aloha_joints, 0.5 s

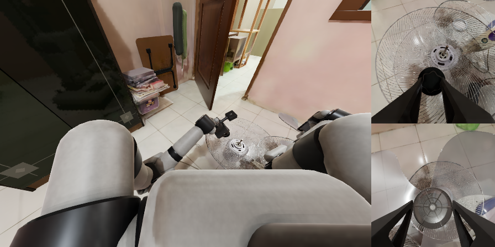R joints -13 10 59 -101 2 78 4, 406 -624 313, 31 -53 -79, -87 -50 0, 69. L joints -5 8 -49 -123 -22 67 -42, 438 -165 302, 23 -68 -70, -94 -33 1, 33. Torso joints 52. Base. Camera 61 61 770, 69 0 -73, 0 -100 0
[-0.092, 0.143, -0.847, -2.142, -0.383, 1.168, -0.730, 0.37, -0.219, 0.168, 1.037, -1.755, 0.037, 1.368, 0.071, 0.77, 0.052, 0.000, 0.000, 0.000]

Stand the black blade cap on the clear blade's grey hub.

[-0.092, 0.143, -0.847, -2.142, -0.383, 1.168, -0.730, 0.00, -0.219, 0.167, 1.037, -1.755, 0.037, 1.368, 0.071, 0.32, 0.052, 0.006, 0.024, -0.007]
